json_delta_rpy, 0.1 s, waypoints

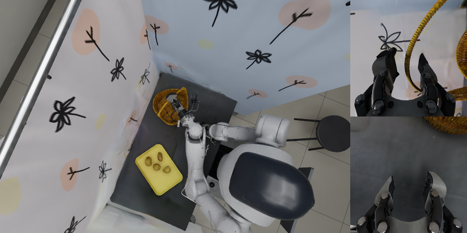R 275 -140 56, 51 11 -85, 21 -98 -1, 58. L 505 -233 285, 83 -53 -17, -16 7 -98, 38. Camera 393 -28 1371, 4 -10 -99, -92 -40 0

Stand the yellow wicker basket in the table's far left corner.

{"right": {"position": {"x": 0.2, "y": 0.1, "z": 0.0}, "rotation": {"roll": 0.0, "pitch": 0.1, "yaw": -0.1}, "grip": 0.45}, "left": {"position": {"x": 0.7, "y": 0.0, "z": -0.2}, "rotation": {"roll": 0.0, "pitch": 0.1, "yaw": 0.3}, "grip": 0.28}}
